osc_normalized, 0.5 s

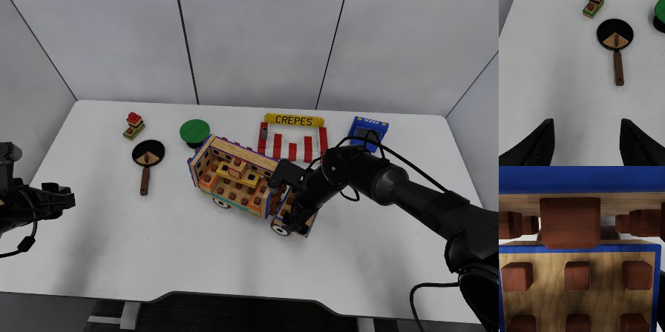R 324 -88 92, 10 25 -96, 92 -39 -1, 95. L 237 347 251, 63 11 -77, 17 -99 -1, 46. Camera 20 -8 695, 56 4 -83, 7 -100 0

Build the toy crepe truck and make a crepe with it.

[-0.006, -0.004, -0.018, 0.000, 0.000, 0.000, -0.10, 0.000, 0.000, 0.000, 0.000, 0.000, 0.000, 0.04]
